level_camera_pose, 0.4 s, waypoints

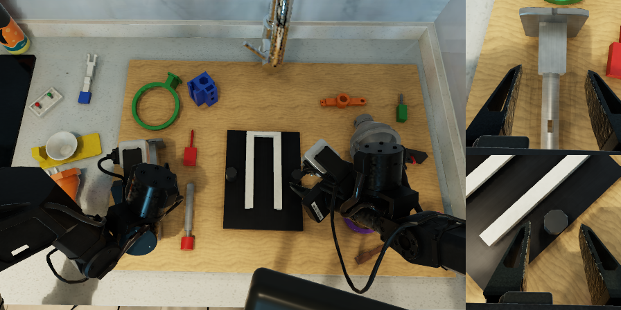R 132 648 197, -48 71 51, 73 0 69, 39. L -154 656 218, -10 64 77, 99 0 13, 51. Camera 706, 0 93 36, 100 0 0
R533662299452571551573500569039 L461664305490564577599500513051

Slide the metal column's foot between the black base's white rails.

R531665302452571552573500568038 L461668308490564576599500513050
